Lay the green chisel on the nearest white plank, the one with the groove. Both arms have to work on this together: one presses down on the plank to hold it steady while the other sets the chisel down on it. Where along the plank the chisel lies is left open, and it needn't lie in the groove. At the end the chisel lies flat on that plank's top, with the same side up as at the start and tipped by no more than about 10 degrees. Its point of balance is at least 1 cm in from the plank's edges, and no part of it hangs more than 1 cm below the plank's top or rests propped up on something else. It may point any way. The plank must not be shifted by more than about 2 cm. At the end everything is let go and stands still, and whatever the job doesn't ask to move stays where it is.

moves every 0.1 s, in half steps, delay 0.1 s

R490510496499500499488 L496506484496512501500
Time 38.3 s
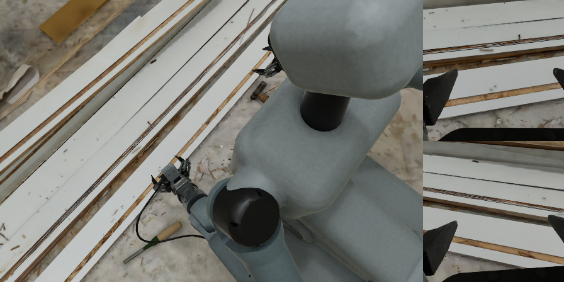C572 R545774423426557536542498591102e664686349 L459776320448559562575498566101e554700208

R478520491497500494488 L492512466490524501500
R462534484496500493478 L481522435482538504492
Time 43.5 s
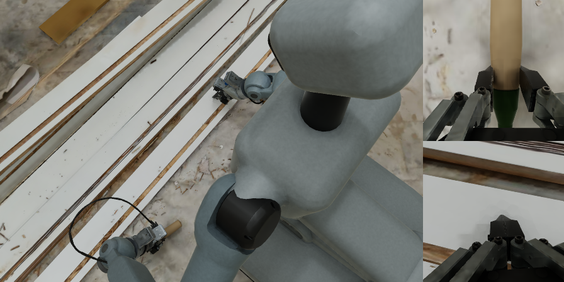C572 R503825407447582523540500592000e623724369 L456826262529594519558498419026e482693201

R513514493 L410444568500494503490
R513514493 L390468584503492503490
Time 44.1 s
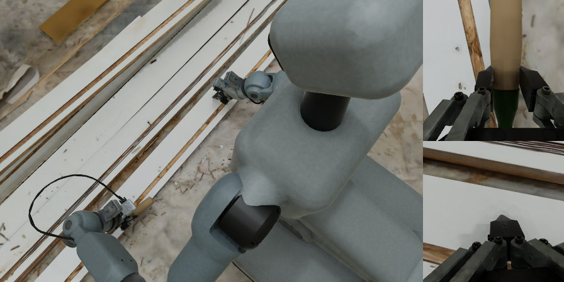C572 R503825407447582523540500592000e623724369 L428814284527594520565498424026e471702217

R513514493 L413524565501488501490
R513514493 L448540536500492500490e468518567
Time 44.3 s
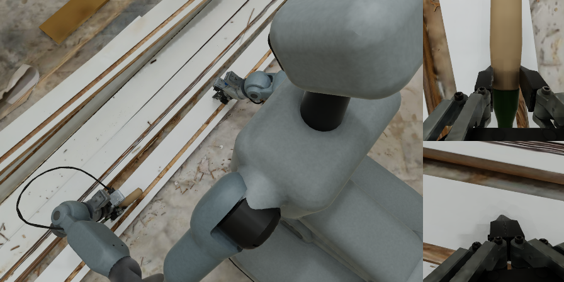C572 R503825407447582523540500592000e623724369 L418816292525594522567499426026e467707226

R513514493 L471546516500494500490e478510546
R513514493 L489538500
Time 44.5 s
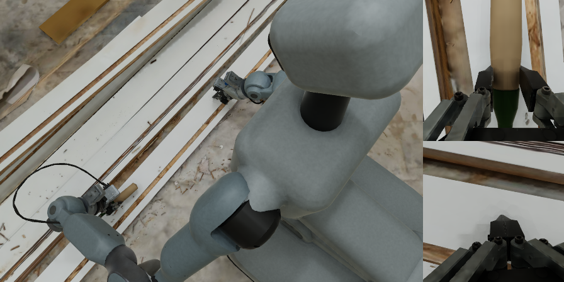C572 R503825407447582523540500592000e623724369 L414820295524594523569500428026e464709233

R513514493 L497526500
R511514495 L497514503
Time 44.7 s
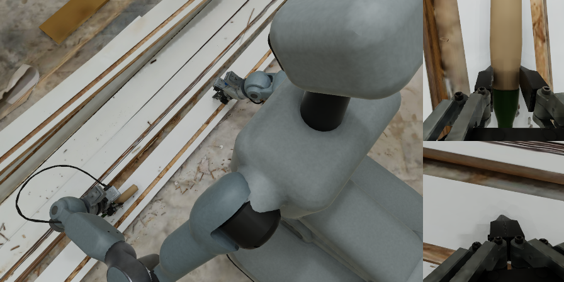C572 R503825407447582523540500592000e623724369 L414824295524594522570499428026e463709235

R513514493 L497508503
R513514493 L497502506
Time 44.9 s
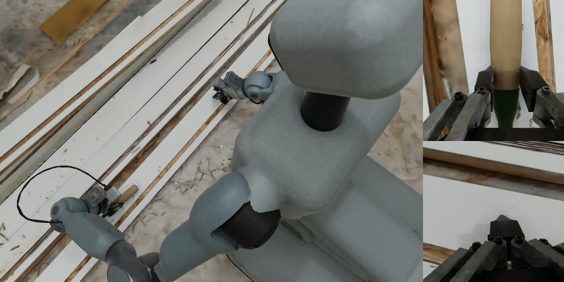C572 R503825407447582523540500592000e623724369 L413825295524594522570499428026e463710236

R513514493 L497500503
R513514493
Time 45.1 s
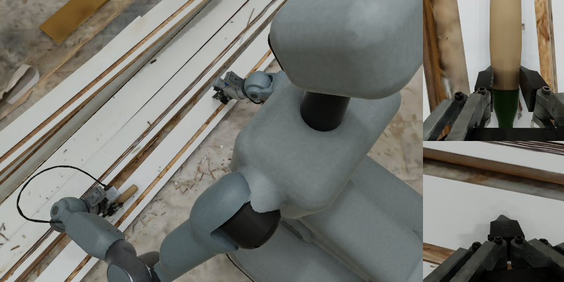C572 R503825407447582523540500592000e623724369 L413825295524594522570499428026e463710236

R513514493
R513514493
R513514493
R513514493
R513514493
R513514493 L500500503500498500517
R513514493 L500500503500500500517
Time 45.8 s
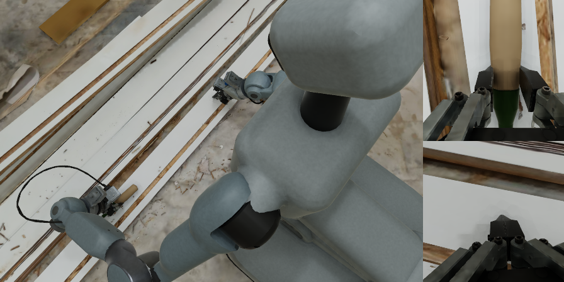C572 R503825407447582523540500592000e623724369 L413825295524594523570499429026e463710237

R513514493 L501500501500500500514
R513514493
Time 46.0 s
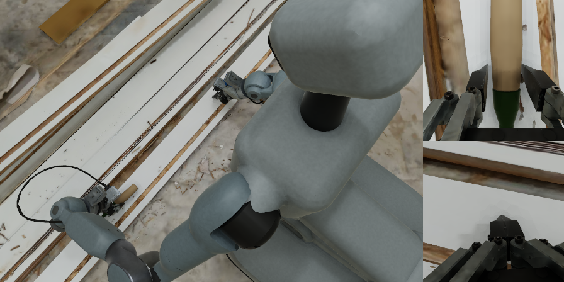C572 R503825407447582523540500592000e623724369 L413826296524594523570499429039e463710237

R513514493
R513514493
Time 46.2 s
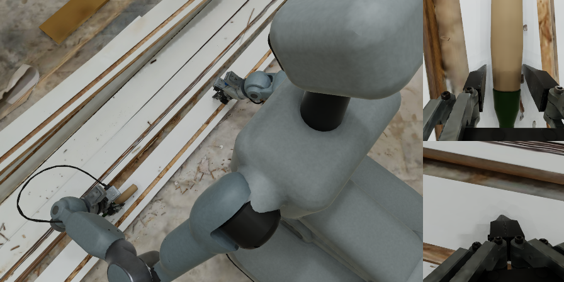C572 R503825407447582523540500592000e623724369 L413826296524594523570499429041e463710237

R513514493
R516500493 L500484497500500500514
R517486492 L500468497500500500514
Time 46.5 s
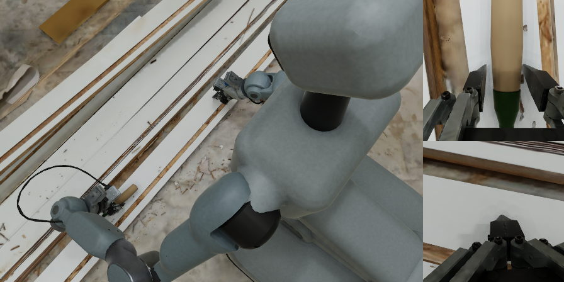C572 R504825407447582523540500592000e623724369 L414825296524594523570499429043e463710236

R520436492 L493434493500500500510
R516390493 L489410491
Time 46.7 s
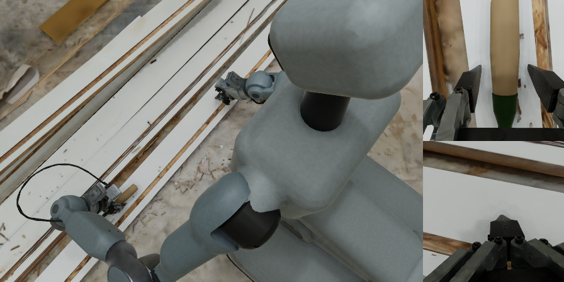C572 R507823406449584522540500592000e626723369 L415821296525594523570499429054e463709234

R504392496e546464525 L487418496
R500416492e533466532 L493438498e488460462
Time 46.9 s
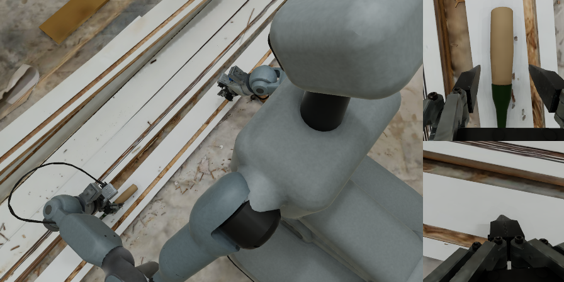C572 R509813405450583522541500591000e631720370 L414813296525594523571499429055e463706230

R500458494 L497470494e488470476
R496484493 L493490490
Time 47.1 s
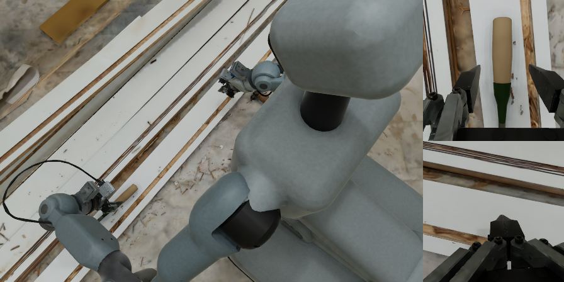C572 R509806405449583522540500592000e633717373 L414808296525594524570499429055e462703227

L494498494
L494496494
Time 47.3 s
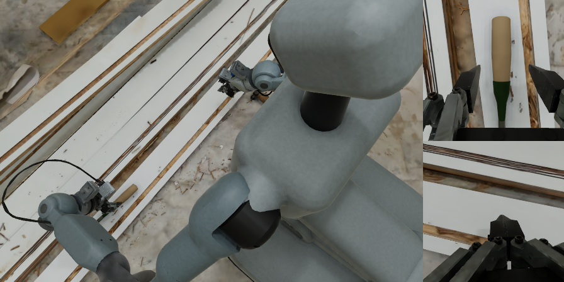C572 R509805405449583522540500592000e634717373 L414807296525594523570499429055e462702226

L494496494
L494498494
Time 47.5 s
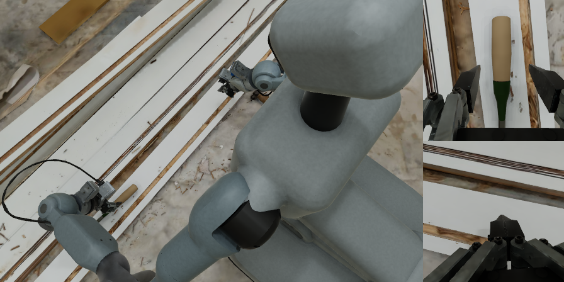C572 R509805405449583522540500592000e634717373 L414807296525594523570499429055e462702226

L497498497
hold
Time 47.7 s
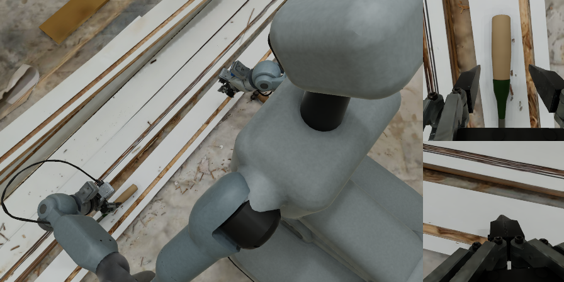C572 R509805405449583522540500592000e634716373 L414807296525594523570499429055e461702226

hold
hold
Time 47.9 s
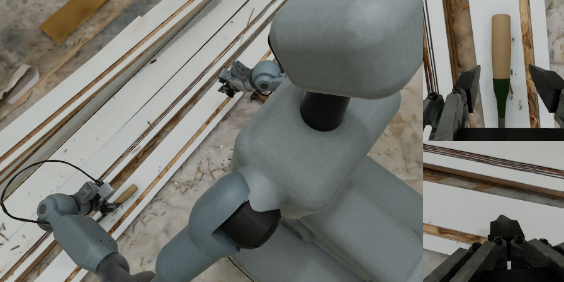C572 R509805405449583522540500592000e634716373 L413807295525594523570499429055e461702226

hold
hold
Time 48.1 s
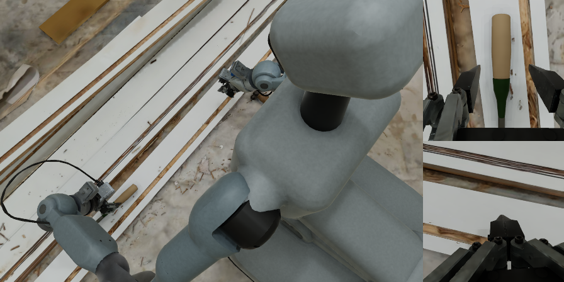C572 R509805405449583522540500592000e634716373 L413807295525594523570499429055e461702226

hold
hold
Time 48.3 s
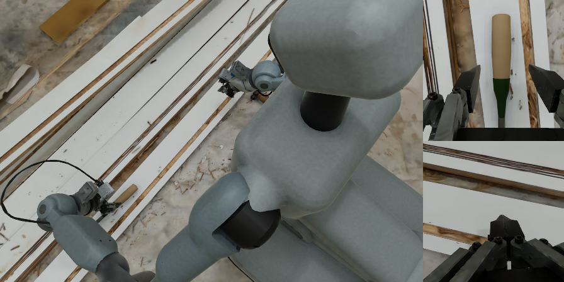C572 R509805405449583522540500592000e634716373 L413807295525594523570499429055e461702226

hold
hold
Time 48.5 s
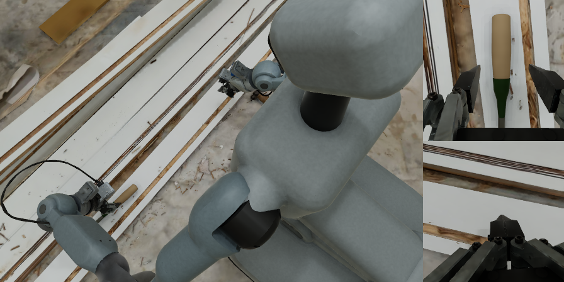C572 R509805405449583522540500592000e634716373 L413807296525594523570499429055e461702226

hold
hold
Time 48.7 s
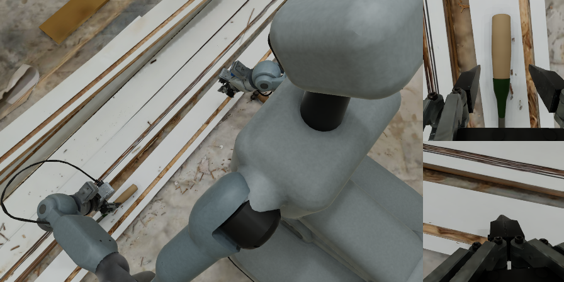C572 R509805405449583522540500592000e634716373 L413807296525594523570499429055e461702226

hold
hold
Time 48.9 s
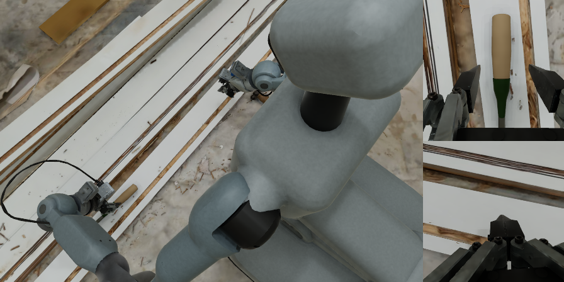C572 R509805405449583522540500592000e634716373 L413807296525594523570499429055e461702226

hold
hold
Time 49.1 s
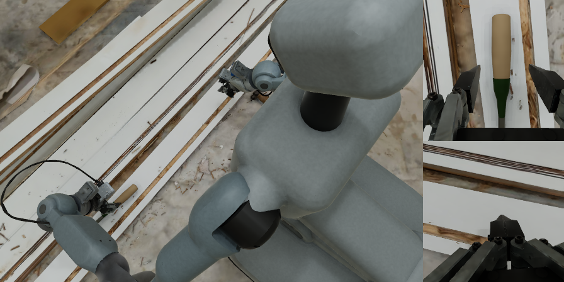C572 R509805405449583522540500592000e634716373 L413807296525594523570499429055e461702226

done
